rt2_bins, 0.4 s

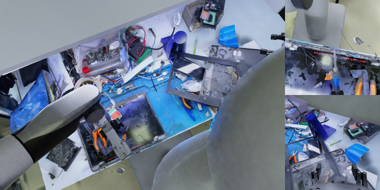R 254 -425 261, 74 34 -58, 41 -91 -3, 69. L 236 196 60, -26 -5 -96, -22 97 1, 12. Camera 129 123 819, 26 -12 -96, -43 -90 0

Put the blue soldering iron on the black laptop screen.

0 128 128 128 128 128 128 0 129 137 114 126 135 130 255
